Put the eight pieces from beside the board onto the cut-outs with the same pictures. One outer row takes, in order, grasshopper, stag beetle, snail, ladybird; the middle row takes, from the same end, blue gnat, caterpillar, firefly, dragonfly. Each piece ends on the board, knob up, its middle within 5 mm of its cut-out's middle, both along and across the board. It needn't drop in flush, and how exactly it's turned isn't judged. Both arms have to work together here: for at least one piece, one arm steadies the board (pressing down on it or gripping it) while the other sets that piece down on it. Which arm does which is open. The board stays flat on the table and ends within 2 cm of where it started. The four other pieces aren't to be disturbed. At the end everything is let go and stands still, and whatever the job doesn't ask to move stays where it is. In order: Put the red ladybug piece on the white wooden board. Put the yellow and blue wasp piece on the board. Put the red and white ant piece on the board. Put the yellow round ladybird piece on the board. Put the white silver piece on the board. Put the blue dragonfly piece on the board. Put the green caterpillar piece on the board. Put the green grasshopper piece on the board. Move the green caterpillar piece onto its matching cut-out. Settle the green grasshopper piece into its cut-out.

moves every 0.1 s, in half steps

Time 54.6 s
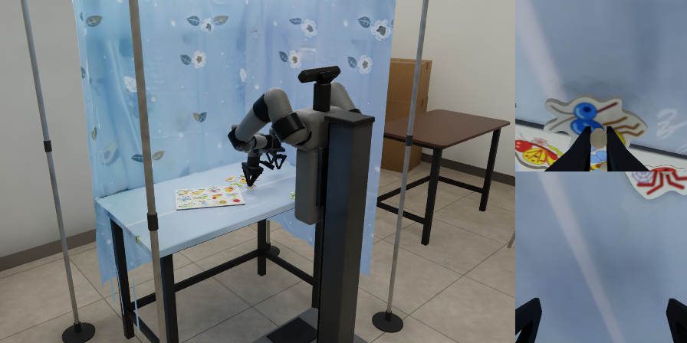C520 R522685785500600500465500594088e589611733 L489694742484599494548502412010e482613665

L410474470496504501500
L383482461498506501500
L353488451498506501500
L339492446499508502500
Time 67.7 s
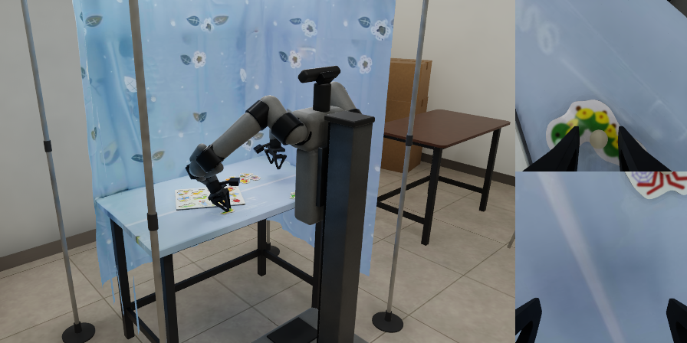C520 R522685785500600500465500594088e589611733 L469700690548587494486501401027e458617615

L503502497
L503502497
hold
hold
L501492498
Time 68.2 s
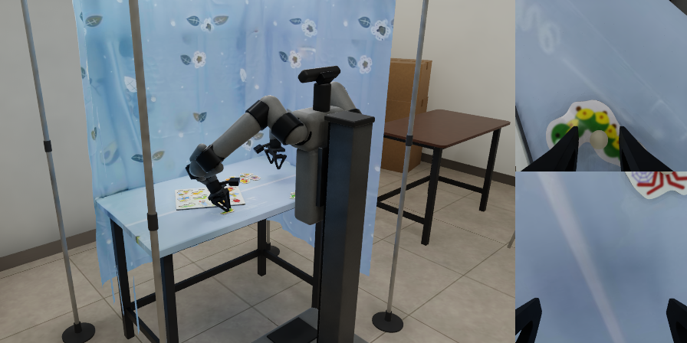C520 R522685785500600500465500594088e589611733 L469700690549587494486501401028e458617615

L502484499
L502468499
L501454502
L515456515500494508500
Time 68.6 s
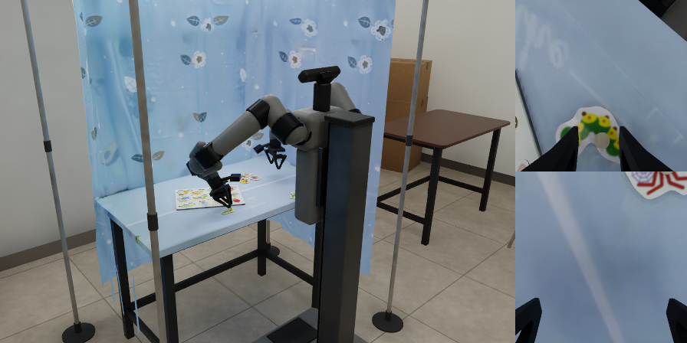C520 R522685785500600500465500594088e589611733 L471695690549587493487500401028e458614614

L534464524501488510500
L576474547502480516500
L600482565502472522500
L628486582502470529500
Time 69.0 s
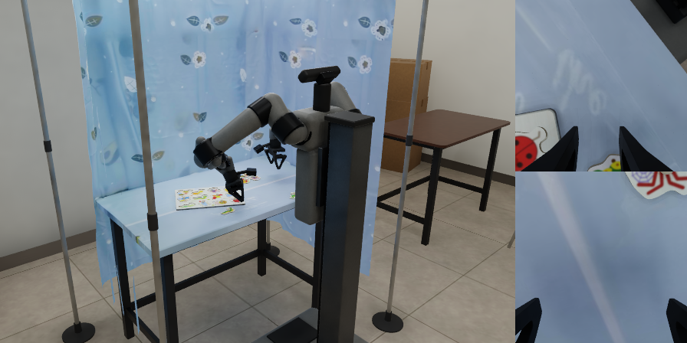C520 R522685785500600500465500594088e589611733 L486692698538593499504497400028e458612616

L643488598503466530500
L657486605503466530500
L662484607500466529500
L658482609499468527500
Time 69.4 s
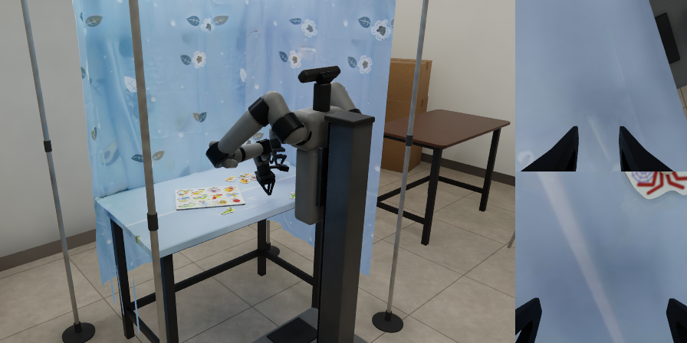C520 R522685785500600500465500594088e589611733 L515692716516599504531498405028e469621640

L653482606497470526500
L634484584495476520500
L616484571496480516500
L573492545498486509500
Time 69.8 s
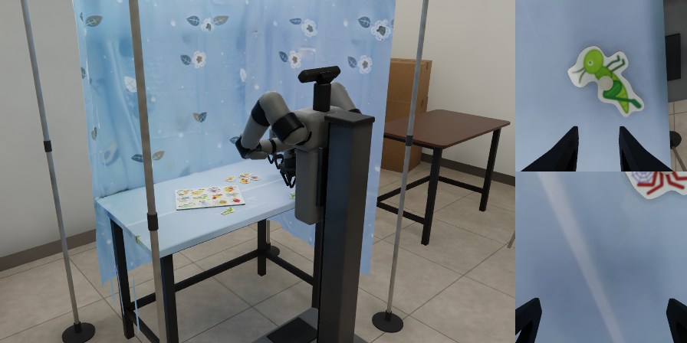C520 R522685785500600500465500594088e589611733 L538691732501600502547501412028e491623667

L544502523499492504500
L517512508
L503522503
L501518502
